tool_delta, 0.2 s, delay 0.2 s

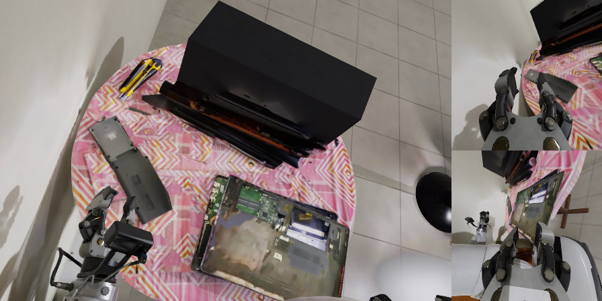R 556 749 7, -54 33 78, 58 81 6, 35. L -12 672 180, 13 6 99, 87 48 -14, 39. Camera 868, 25 89 39, 96 -27 0

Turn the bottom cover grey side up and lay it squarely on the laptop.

R421533452512504543499 L502521498498509520499
